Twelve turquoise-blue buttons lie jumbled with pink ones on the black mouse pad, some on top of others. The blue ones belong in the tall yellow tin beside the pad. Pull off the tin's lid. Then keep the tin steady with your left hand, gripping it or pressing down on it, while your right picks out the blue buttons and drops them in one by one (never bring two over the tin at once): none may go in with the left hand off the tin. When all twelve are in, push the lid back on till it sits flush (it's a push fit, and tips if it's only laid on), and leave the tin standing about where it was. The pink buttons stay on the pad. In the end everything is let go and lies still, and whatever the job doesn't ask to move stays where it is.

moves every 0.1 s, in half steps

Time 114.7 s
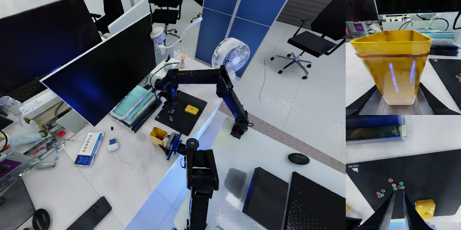C558 R501674370504600501564497577018 L483672316411512544544499590058

R502508501 L503512503494504498490
R502508501 L503512503494504498490
R502508501 L503514503493504499490
R502506501 L503512503494506501490
R500504500 L503512503494506501490
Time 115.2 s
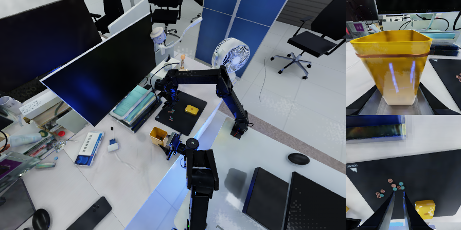C558 R501675370504600501563497577018 L483672316411512544544499590058

R500504500 L503512503494504501490
L503512503496504499490
L503512503494504498490
L503512503494504498490
L503514503493504499490
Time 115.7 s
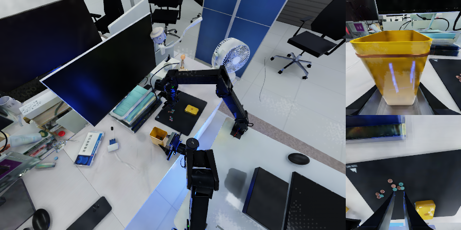C558 R501675370504600501563497577018 L483672316411513544544499590058

L503512503494506501490
L503512503494506501490
L503512503494506501490
L503512503496504499490
L503512503494504498490
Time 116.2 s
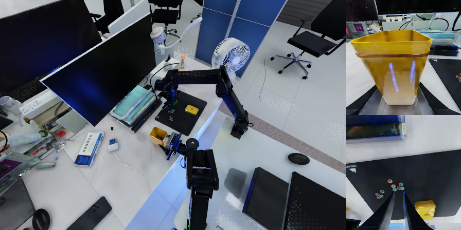C558 R501675370505600501563497577018 L483672316411512544544499590058

R499520504 L503512503494504498490
R498540509 L503514503493506499490
R498538509 L504512501494506501490
R498524506 L503512503494506501490
R497510503 L503512503494504501490
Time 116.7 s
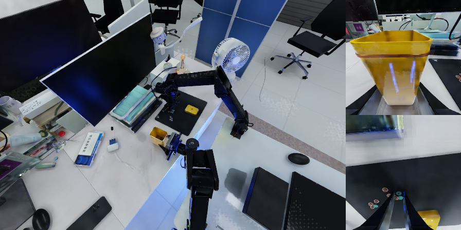C558 R502682370505600501563496578018 L483672316411512544544499590058

R497508500 L503512503496504499490
R499506502500502500487 L503512503494504498490
R497504500500500500487 L503512503494504498490
R501504506503502497495 L502514501493504499490
R503504505 L503512503494506501490
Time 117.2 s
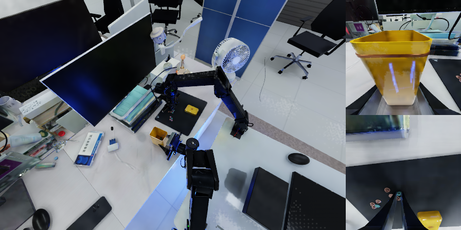C558 R501682370505600500563497578010 L483672316411513544544499590058

R503504505 L503512503494506501490
R502504507 L503512503494504501490
R502466501 L503512503496504499490
R500428497 L503512503494504498490
R503440497 L503512503494506498490
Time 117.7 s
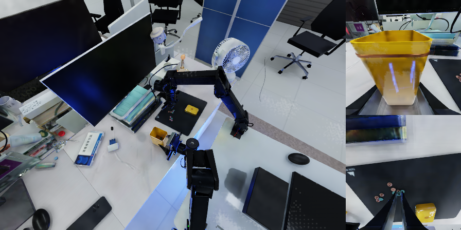C558 R500675370505600501563496578010 L483672316411512544544499590058

R507474495 L503514503493506499490
R505494497 L503512503494506501490
R501494498 L503512503494504501490
R500494500 L503512503496504499490
R500494500 L503512503494504498490
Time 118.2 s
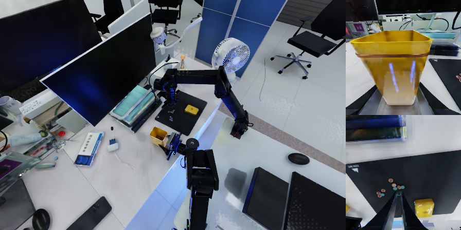C558 R501674370506600501563496578010 L483672316411512544544499590058

R500496500 L503512503493506499490
L503512503494506501490
R500496500 L503512503494506501490
R500496500 L503512503496504499490
L503512503494504498490
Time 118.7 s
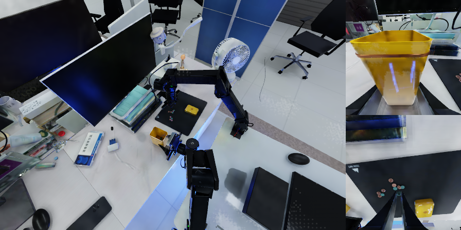C558 R501674370506600501563496578010 L483672316411512544544499590058

R500496500 L503512503493504499490
L503514503493504499490
L503512503494504501490
L503512503494506501490
L503512503496506499490
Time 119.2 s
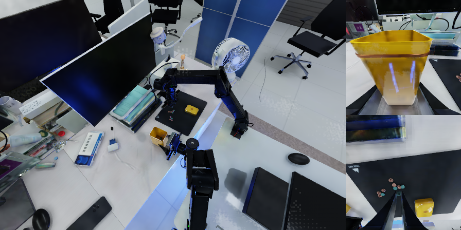C558 R501674370506600501563496577010 L483672316411512544544499590058

L503512503494506498490
L503512503494504498490
L503514503493504499490
L503512503494504501490
L503512503494506501490
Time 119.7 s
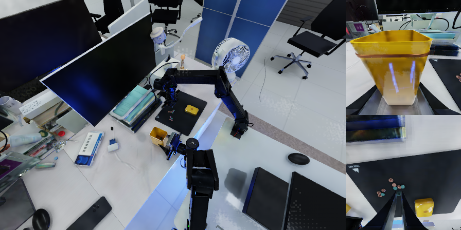C558 R501673370506600501563496577010 L483672316411512544544499590058

L503512503496506499490
L503512503496504499490
L503512503496504499490
L503512503493504499490
R491482472501490508490 L503512503493506499490
R484464446501480514490 L503512503493506499490
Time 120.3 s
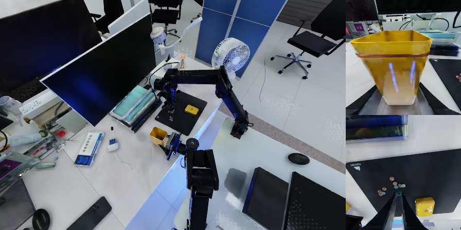C558 R501672367504600501561497579010 L483672316411512544544499590058

R472448423502470520490 L503512503496506499490
R470446416502468520491 L503512503496504499490
R471446415502468520490 L503512503494504501490
R471446415502468520491 L503512503493504499490
R470446414502468520491 L503512503494504498490
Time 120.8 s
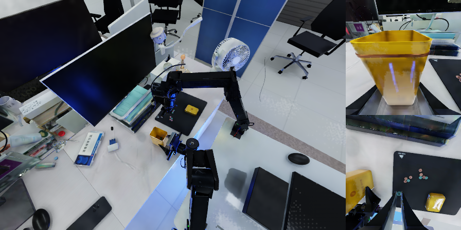C558 R494659348488599503540502592010 L483672316411512544544499590058

R470446414502468520490 L503514503494506498490
R473458419502470520490 L502514501494506501490
R475468426502474517490 L503512503494506501490
R475478439501478514491 L503512503496504499490
R475488436503478515491 L503512503494504498490
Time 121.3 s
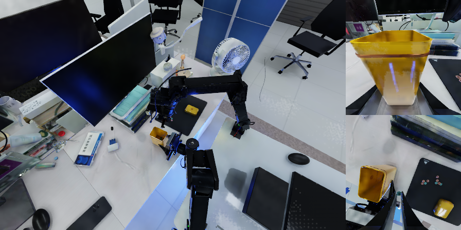C558 R489651330475597500520505598010 L483672316411512544544499590058

R473496432503476515490 L503512503493504499490
R475498433503478515490 L503514503493506499490
R477500445501482514491 L503512503496506499490
R480506455503484513491 L503512503494506501490
R485502475501490508514 L503512503494504501490
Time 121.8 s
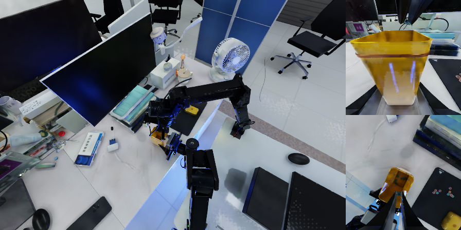C558 R485651317467594497505505600011 L483672316411512544544499590058

R489500488501496506514 L503512503496504499490
R493500499500498503511 L503512503494504498490
R493500499 L503512503494504498490
R494500501 L503514503493504499490
R493500499 L503512503494506501490
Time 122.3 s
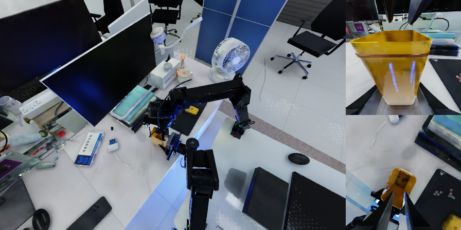C558 R484651316466594497504505600023 L483672316411513544544499590058

R493500499 L503512503494506501490
R505498525503490497500 L503512503496506499490
R517500552506482492500 L503512503496504499490
R526504570507478488500 L503512503494504498490
R527504571506474489500 L502512501493504499490
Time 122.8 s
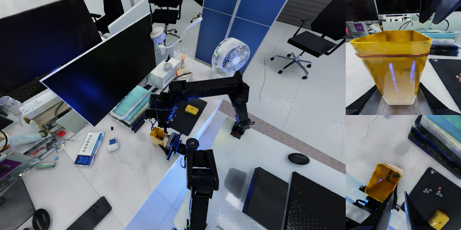C558 R488651327472596497496502600023 L483672316411513544544499590058

R524506556505474491500 L503514503493506499490
R524516553505474491500 L503512503494506501490
R526526554504474488500 L503512503494506501490
R524526553504476488500 L503512503496504499490
R522534552506474489500 L503512503496504499490
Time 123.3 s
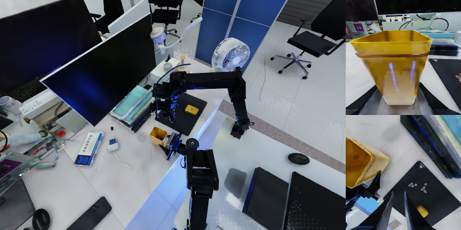C558 R494655342480598497479499598023 L483672316411512544544499590058

R522544552504474488500 L503512503493504499490
R521544548504476488500 L503512503493504499490
R519544549504474488500 L503514503493504499490
R522546552504474488500 L503512503496506499490
R521546550504476488500 L503512503496506499490
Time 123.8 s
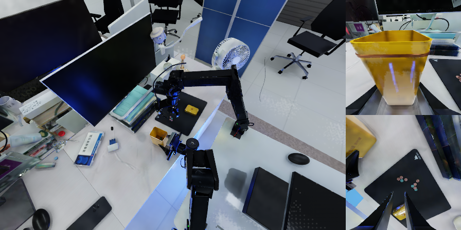C558 R500663355490599498462498593023 L483672316411512544544499590058

R521544550504476488500 L503512503496506499490
R519542546506476489500 L503512503494504498490
R516538541505480491500 L503512503494504498490
R512532533503482493500 L503514503493504499490
R510526526502486494500 L504512501494506501490
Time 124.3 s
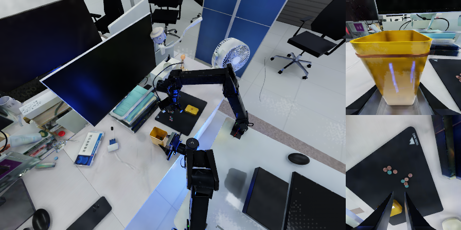C558 R504670366497600501450498587023 L483672316411513544544499590058

R509522520502488494500 L503512503494506501490
R507520516501490496500 L503512503494504501490
R507520513501492496500 L503512503496504499490
R506518512501492496500 L503512503494504498490
R504518511501492496500 L503512503494504498490
